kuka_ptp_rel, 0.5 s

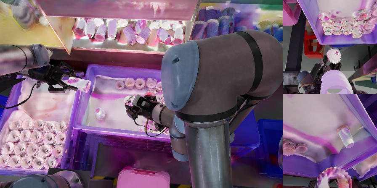R joints 108 -42 141 -235 -58 -11, 376 104 -25, 41 69 -59, -74 64 23, 57. L joints 106 -65 116 -94 -149 143, 404 324 82, -13 -93 -34, 99 -14 0, 42. Camera 72 3 751, 41 7 -91, 9 -100 -4

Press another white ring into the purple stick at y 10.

R: PTP_REL {A1 2.88, A2 3.54, A3 -17.35, A4 -0.39, A5 17.67, A6 1.81}
R: GRIP(17.1)
L: GRIP(2.0)
